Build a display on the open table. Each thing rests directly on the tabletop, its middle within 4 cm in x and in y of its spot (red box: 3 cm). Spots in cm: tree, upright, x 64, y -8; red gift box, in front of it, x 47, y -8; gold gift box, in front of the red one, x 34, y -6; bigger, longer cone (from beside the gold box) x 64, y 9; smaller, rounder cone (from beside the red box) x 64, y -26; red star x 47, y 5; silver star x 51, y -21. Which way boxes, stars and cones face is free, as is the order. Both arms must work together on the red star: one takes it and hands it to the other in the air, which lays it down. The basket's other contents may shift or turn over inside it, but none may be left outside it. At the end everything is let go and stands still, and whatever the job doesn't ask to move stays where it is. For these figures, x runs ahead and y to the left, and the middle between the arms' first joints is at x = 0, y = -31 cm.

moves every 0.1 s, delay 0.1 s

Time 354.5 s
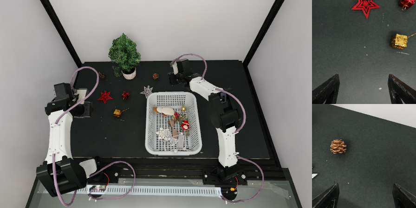C557 R524708435470563572593502537060 L413692367503587549600498498055

R529471484504505501500
R524473487504504501500
R521478487503504500500
R521483484502504500500
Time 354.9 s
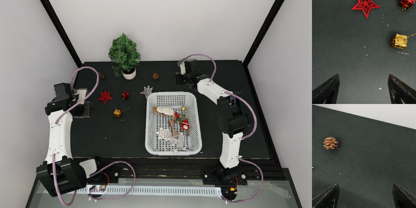C557 R532703430473562574594502533060 L413692367503587549600498498055

R520482485502503500500
R518482487503503500500
R515483489502503500500
R513486489
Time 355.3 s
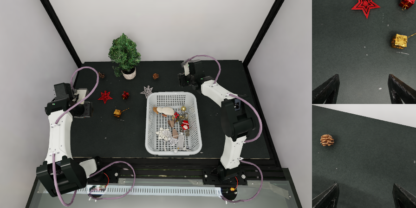C557 R537701427475562575595502530060 L413692367503587549600498498055

R512487490
R511489490
R508490492
R504492493
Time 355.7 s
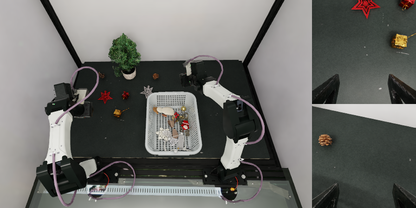C557 R539700426476561575596502529060 L413692367503587549600498498055

R501496493500500499500
R500496493
R502496493
R503496494
R503496494
R503496494
R503496494
R503496494
R503495494
R503494495
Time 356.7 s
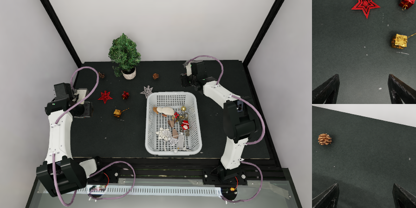C557 R539700425476562575596502529060 L413692367503587549600498498055

R502494497
R502496499
R501498499
R501498499
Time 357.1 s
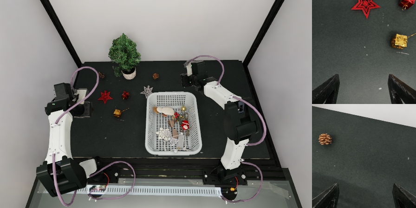C557 R539699425477562575596501529060 L413692367503587549600498498055

R501498499
R501498499
R501498499
R501498499
R501498499
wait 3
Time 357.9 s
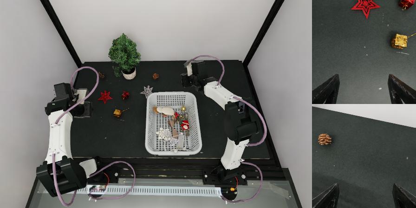C557 R540698424477562575596501528060 L413692367503587549600498498055

hold
hold
hold
hold
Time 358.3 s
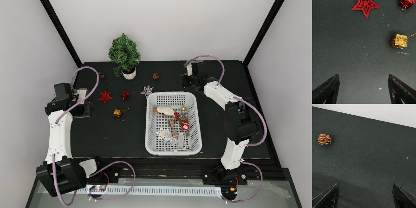C557 R540698424477562575596501528060 L413692367503587549600498498055

hold
hold
hold
hold
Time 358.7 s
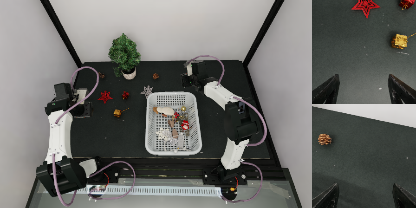C557 R540698424477562575596501528060 L413692367503587549600498498055

hold
hold
hold
hold
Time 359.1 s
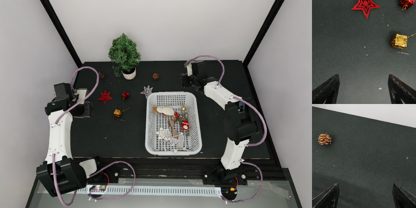C557 R540698424477562575596501528060 L413692367503587549600498498055

done
